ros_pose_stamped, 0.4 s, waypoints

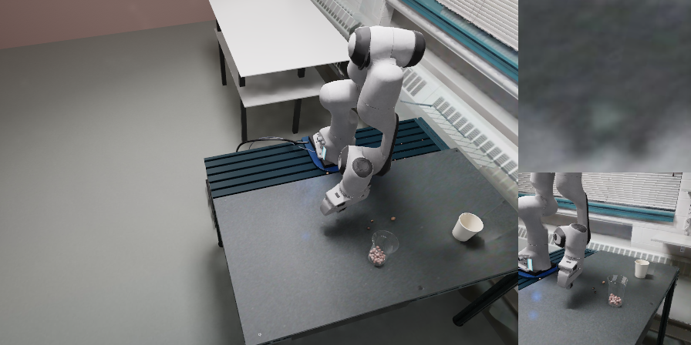R 304 -123 49, -12 -3 -99, 19 -98 0, 11. Camera 973 -642 1151, -64 17 -75, 26 96 0
pose: {position: {x: 0.3038, y: -0.1225, z: 0.0494}, orientation: {x: 0.994, y: 0.095, z: -0.061, w: 0.007}}
gripper: {position: 0.0106}

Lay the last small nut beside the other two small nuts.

pose: {position: {x: 0.3604, y: -0.0749, z: 0.0308}, orientation: {x: 0.995, y: 0.048, z: -0.087, w: 0.008}}
gripper: {position: 0.0082}
